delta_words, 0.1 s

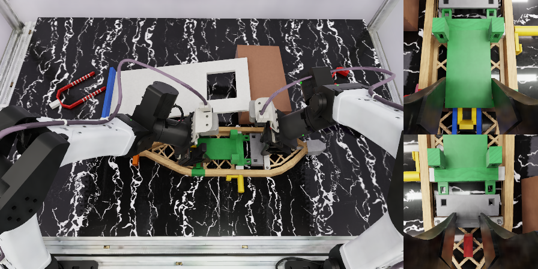R 166 679 311, -69 72 0, 1 1 100, 31. L 23 690 309, 87 50 1, 0 1 -100, 58. Camera 724, 1 89 45, 100 -1 0

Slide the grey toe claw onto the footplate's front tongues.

R left 3 up 2 ccw 1 tipleft 1 close 13 L right 0 tipaway 0 close 14
